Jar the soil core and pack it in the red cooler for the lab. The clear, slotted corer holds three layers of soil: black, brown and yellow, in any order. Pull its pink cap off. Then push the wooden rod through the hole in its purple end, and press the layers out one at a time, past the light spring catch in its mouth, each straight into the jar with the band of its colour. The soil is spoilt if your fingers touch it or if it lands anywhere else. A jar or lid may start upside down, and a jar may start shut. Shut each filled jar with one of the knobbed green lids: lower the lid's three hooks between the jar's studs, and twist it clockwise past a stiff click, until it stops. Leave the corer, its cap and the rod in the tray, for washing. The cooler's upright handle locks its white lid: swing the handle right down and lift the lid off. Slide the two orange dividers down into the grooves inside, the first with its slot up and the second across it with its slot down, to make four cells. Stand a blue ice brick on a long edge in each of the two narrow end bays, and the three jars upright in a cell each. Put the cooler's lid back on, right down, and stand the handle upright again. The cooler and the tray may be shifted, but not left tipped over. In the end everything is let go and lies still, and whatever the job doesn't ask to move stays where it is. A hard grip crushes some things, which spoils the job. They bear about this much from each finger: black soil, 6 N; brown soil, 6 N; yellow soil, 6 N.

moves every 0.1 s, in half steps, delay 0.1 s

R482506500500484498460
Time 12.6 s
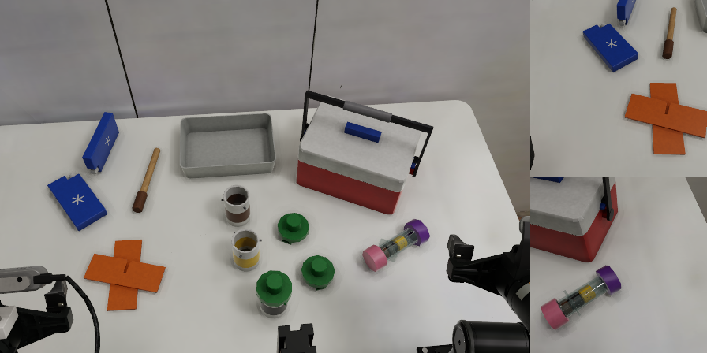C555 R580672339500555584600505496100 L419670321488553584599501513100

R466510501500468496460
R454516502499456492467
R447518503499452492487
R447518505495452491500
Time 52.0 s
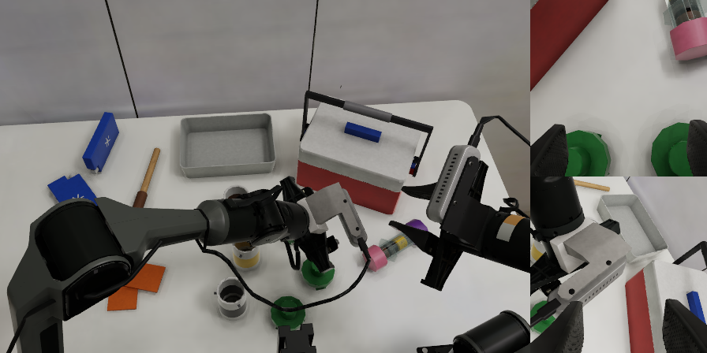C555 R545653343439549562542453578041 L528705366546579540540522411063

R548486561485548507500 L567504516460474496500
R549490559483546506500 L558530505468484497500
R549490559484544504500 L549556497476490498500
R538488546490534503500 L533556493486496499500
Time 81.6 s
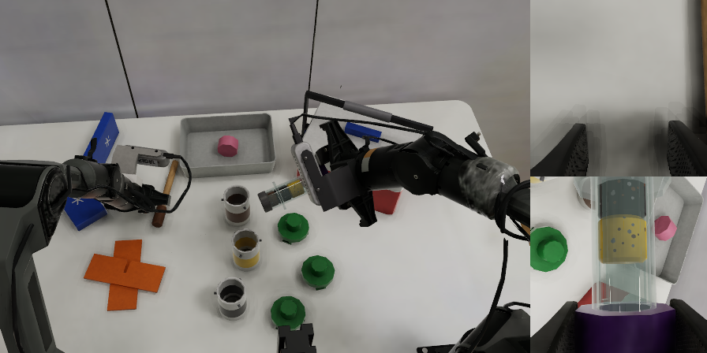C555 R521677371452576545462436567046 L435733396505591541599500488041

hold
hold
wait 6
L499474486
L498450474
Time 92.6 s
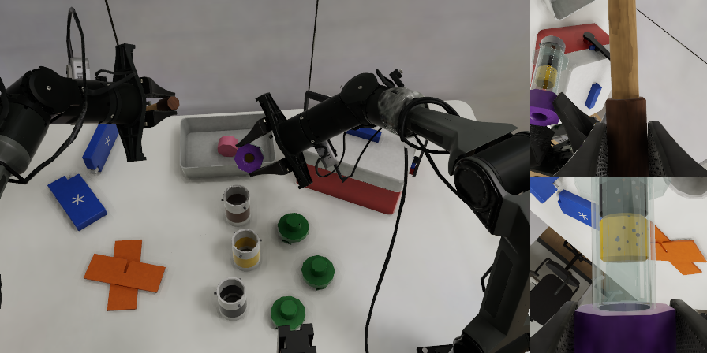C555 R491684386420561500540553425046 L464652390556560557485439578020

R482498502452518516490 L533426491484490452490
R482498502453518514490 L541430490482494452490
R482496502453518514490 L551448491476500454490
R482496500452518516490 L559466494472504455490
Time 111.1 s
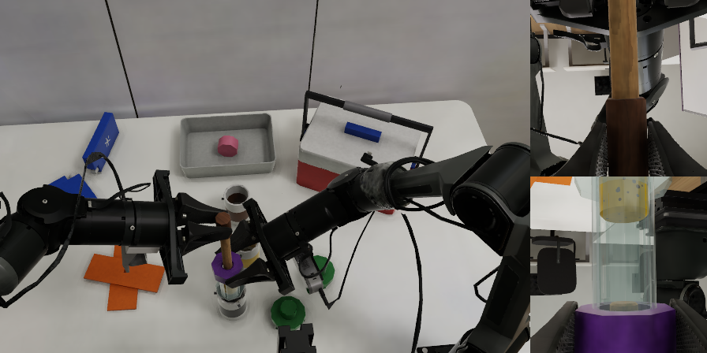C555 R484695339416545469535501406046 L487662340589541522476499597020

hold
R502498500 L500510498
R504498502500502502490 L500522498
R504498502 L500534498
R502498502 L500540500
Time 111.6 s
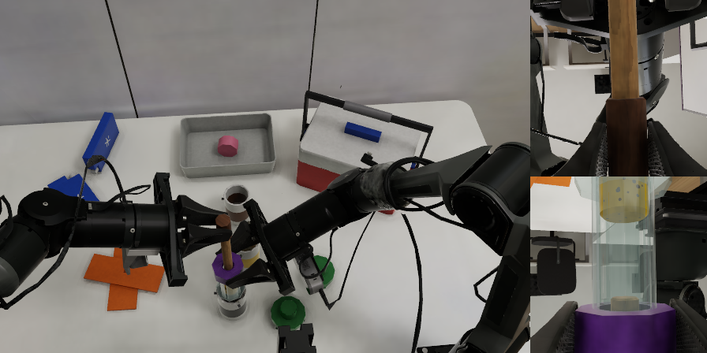C555 R484695339416544469535500406046 L487664340589540522476500597020

R500496504 L500544502
R500496504 L498544502
R500496504 L498536502
R500496504 L500530500
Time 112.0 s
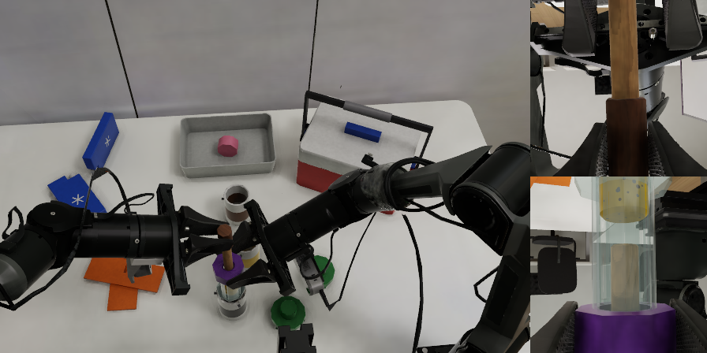C555 R484695339416544469535500406046 L487671340589540522476500597020

R500496502 L500526500
L500526500
L498524500
L498526498
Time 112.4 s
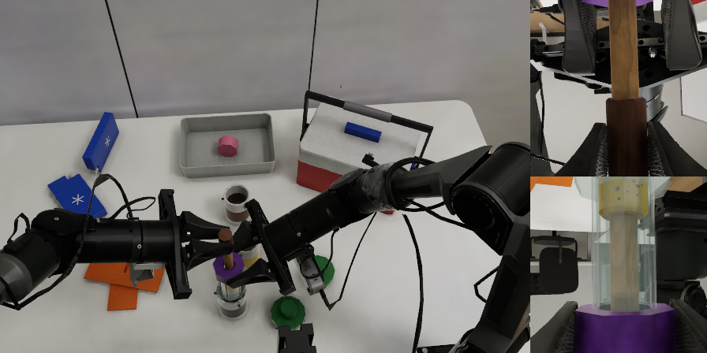C555 R484695340416544469534500406046 L487673340589539522476500597020

R498494498 L498526498
R498494498 L498530496
R496492496 L496532496
R496492496 L496530496
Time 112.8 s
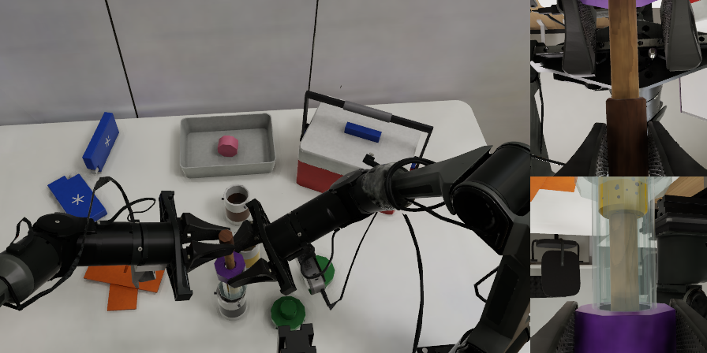C555 R485696340416545470534500406046 L487675340590538523476499597020

R498492498 L496526496
L498514498
R500502504 L498508498
R500504504 L498506498
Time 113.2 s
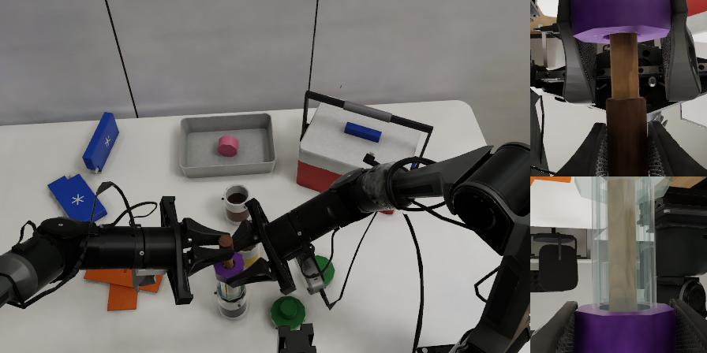C555 R484694340415543469535500406046 L487678340589539523476500597020

R502504504 L500506496
R502504504 L500506496
R500504504 L498506496
R500504502 L498506498
R500504502 L498506498
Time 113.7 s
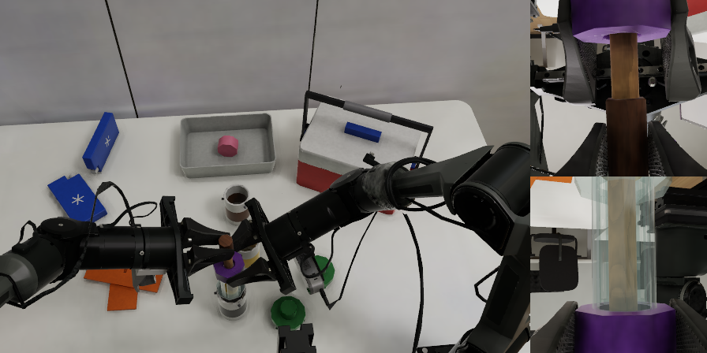C555 R484695340415543469534500406046 L487678340589539523476500597020

L500506498
L500504498
L498504498
hold
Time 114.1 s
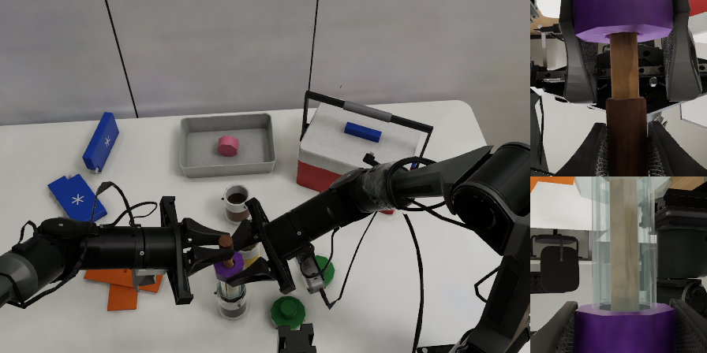C555 R484695340415544470534500406046 L487678340589540523476499597020

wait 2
R500500496 L500492498
R499500494500496500490 L500480498
R499500494 L500456500
L500436502
R502496498 L502420502
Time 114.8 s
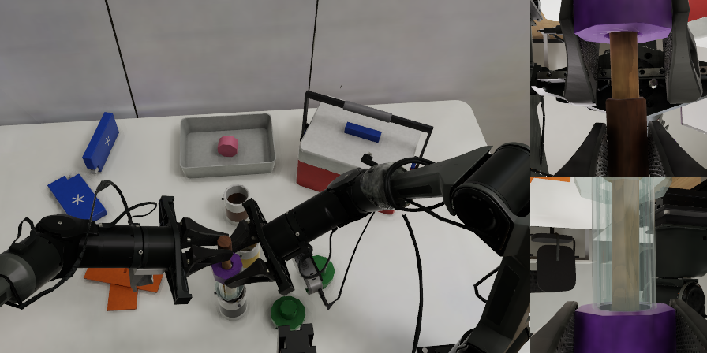C555 R483694339415543469536502407046 L486676340588542522475501597020

R506494497 L504412500
R506484497 L504408498503500494490
R506474497 L504408498505500494490
R506468497 L504408498505502494490
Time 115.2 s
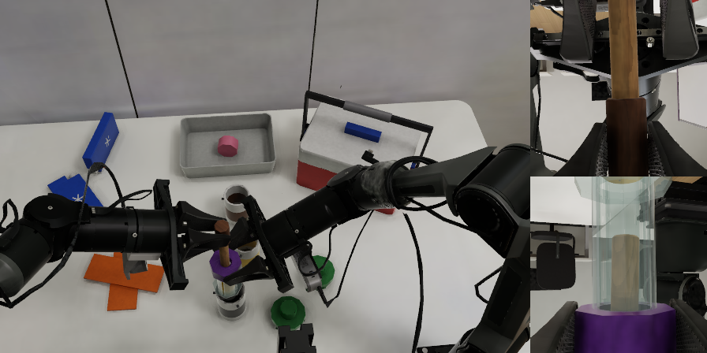C555 R483691339415543469536502407046 L486665341588542522474502597020

R506468497 L504408496505502494490
R509478511498502498490 L507428509504502496490
R511488527498506498490 L510448523504502496490
R518496546498508498490 L514464542506502497490
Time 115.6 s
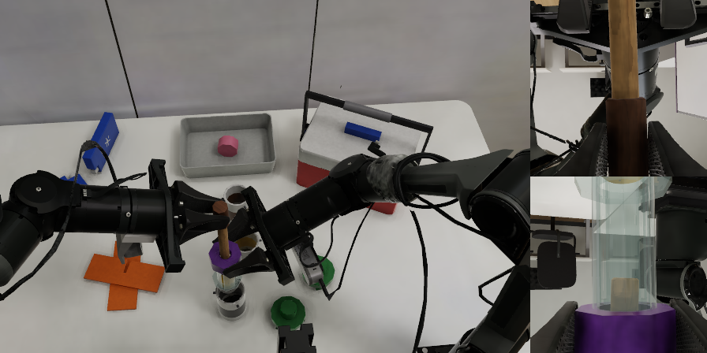C555 R484687341415544469535502406046 L487656342588542522474502597020

R521498558498510498490 L519474556504502496490
R522500566498510498490 L520478564505502494490
R521506570496510498490 L520480568505502494490
R521508570496510498490 L520480568505500494490
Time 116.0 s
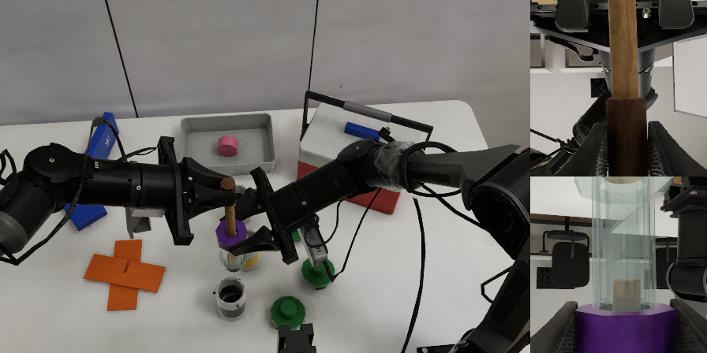C555 R486685350414544474530503405046 L489655351588542522476501597020

R519508572496512498490 L520478568505500494490
R518508562496510498490 L516476560505500494490
R515508554496510500490 L515476550505500494490
R513512531496506500490 L513480527503500494490
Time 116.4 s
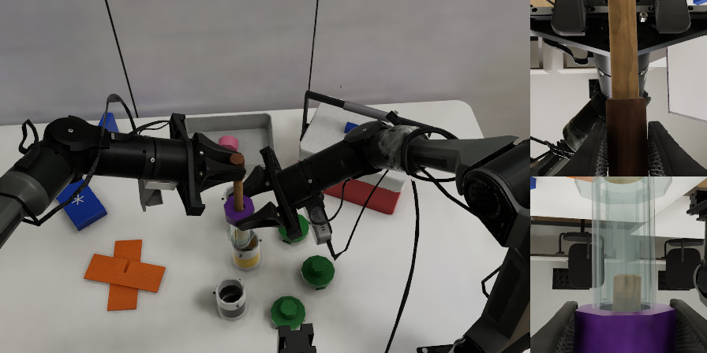C555 R488685361413544479525503403046 L492656361588543522476501597020

R511516513496504498490 L511484511503502494490
R508518505 L508486503503502494490
R506520505 L506486501505500494490
R506524503 L506490501505500494490
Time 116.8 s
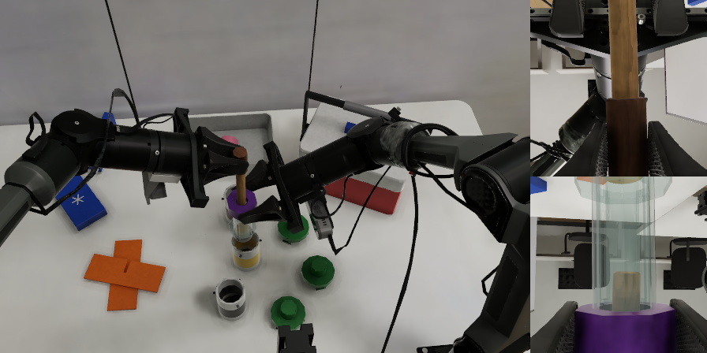C555 R489686363412544480524503403046 L492657364588543522476501597020

R506528503 L506494501503500494490
R506530503 L506494501503500494490
R506530503 L506496501503500494490
R506530503496504498490 L506494503503500494490
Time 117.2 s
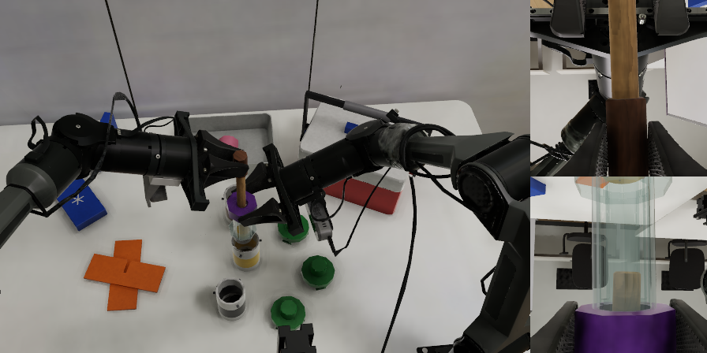C555 R489688363412544479524503403046 L492659364588543522476501597020

R506530505496504498490 L506494503505500494490
R506530505496504498490 L506494503505500494490
R506530505496504498490 L504494502503500494490
R506530505496504498490 L504494504503500494490
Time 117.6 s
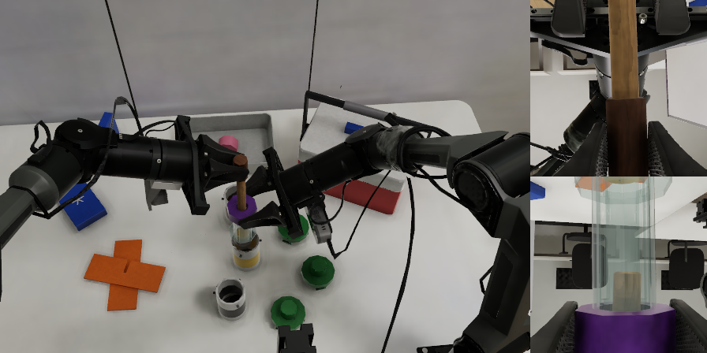C555 R489690363412543479524503403046 L492661363588543521476501597020

R506530505496504498490 L501494506503498494490
R505530507496504498490 L501494506503498494490
R505528507496504498490 L501494506503498494490
R506524505496504496490 L504490504503498494490
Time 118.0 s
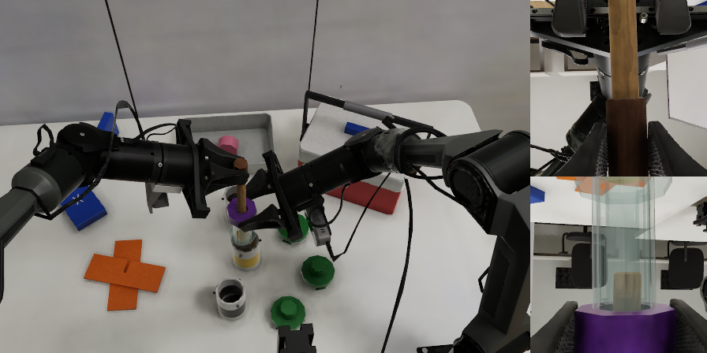C555 R489692363412543479525503403046 L492663364588543521476500597020

R506520505496504496490 L504486504503500494490
R506518505496504498490 L504482504503500494490
R506518503494504497490 L504482502503500494490
R506516503496504498490 L504480502503500494490
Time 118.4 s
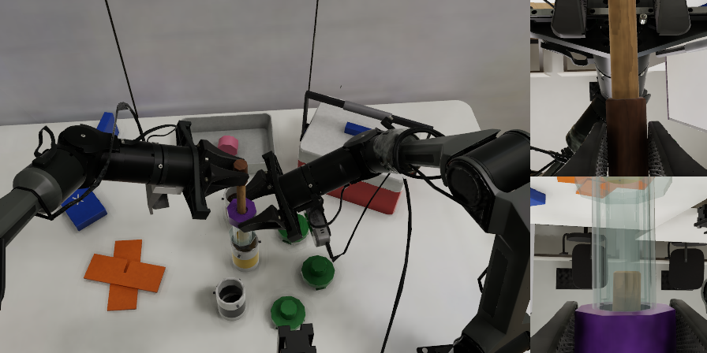C555 R489693363412543479524503403046 L492664364588543521476500597020

R506514503 L504480502503500492490
R506510503 L504482502503500494490
R504506500 L504486500
L502490498
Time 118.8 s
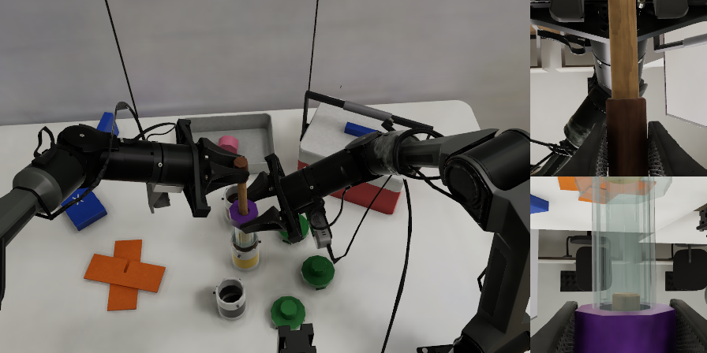C555 R490695364412544480523501403046 L492663364588541522475501597020

L502490498
L502492500
L500494500
hold
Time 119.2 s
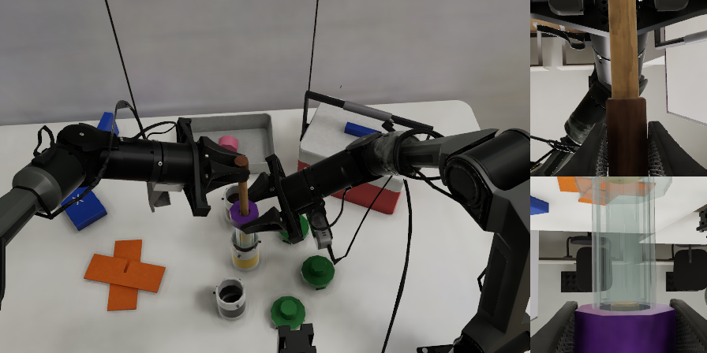C555 R490695364412544480522501403046 L493662364589541522476500597020

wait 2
R496498498 L498514498
R493498493 L496532498498500502490
R495498493 L496546498
R494498495 L496556498
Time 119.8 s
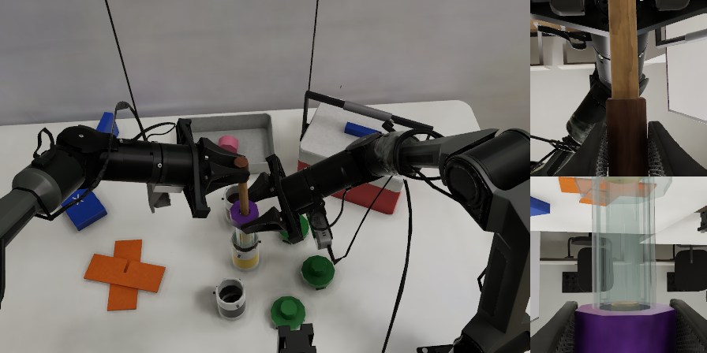C555 R490695364412544481522501402046 L493663364589540522477499597020

R496496496 L498564502
R496496498 L498568502
R496496498 L498568504
R496496498 L496566504
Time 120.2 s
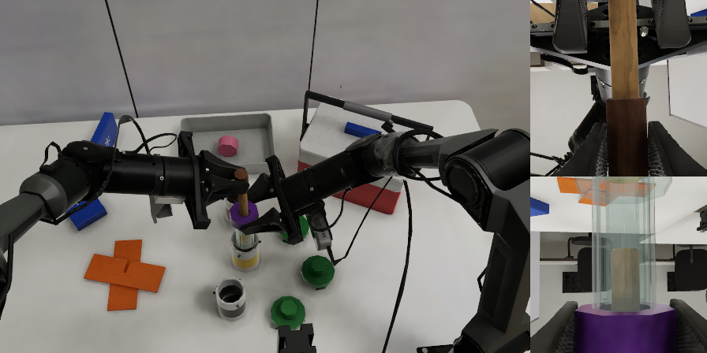C555 R490695364412544481522501402046 L492670364589540522477499597020

R496496500 L496558502
R498496500 L496550502
R498496500 L498546502
R498496500 L498544500
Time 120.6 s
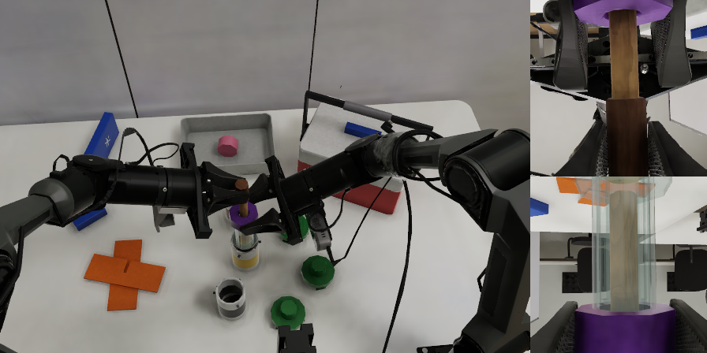C555 R490695364412544481522501402046 L492677364589540522477499597020

R498496500 L496542500
R498496498 L496540500
R498496498 L496538500
R498494496 L496542498496498504490
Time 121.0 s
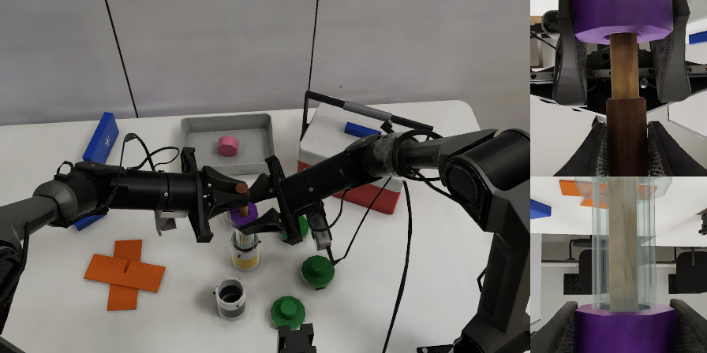C555 R490696364413545482521501402046 L492679364589539523476499597020

R499492494 L496544498495498506490
R497492494 L496548496493500505490
R497492494 L496544496493500507490
R497490492 L497542494493500507490
